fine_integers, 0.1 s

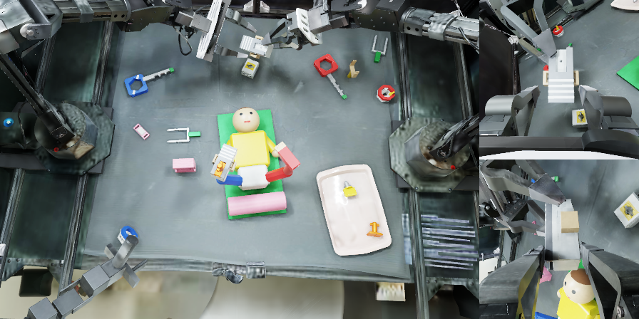R 214 -31 175, 1 84 -54, 29 -52 -80, 31. L 225 21 154, 2 -85 -52, -83 28 -48, 53. Camera -292 25 909, 28 0 -96, 5 -100 1
21422,-3097,17534,-21262,-3133,-1821,3130,22548,2113,15361,11449,-21139,11990,5281

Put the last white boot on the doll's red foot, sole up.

21422,-3106,17520,-21260,-3137,-1836,0,22574,2329,15093,11488,-21058,11946,1252
